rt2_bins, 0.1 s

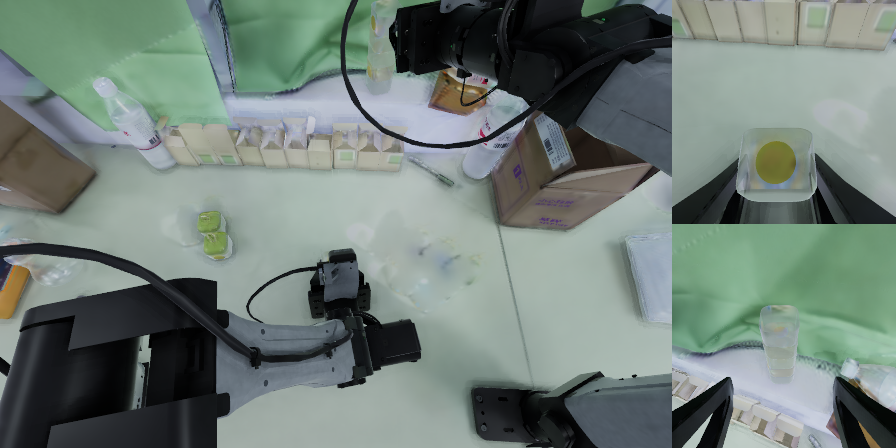R 475 -88 311, 86 32 -39, 34 -94 -1, 71. L 226 23 23, 91 18 -38, 19 -98 -2, 44. Camera 51 1 548, 45 4 -89, 5 -100 -2

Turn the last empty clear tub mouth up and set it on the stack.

0 128 128 128 128 128 128 69 128 128 128 127 126 128 68
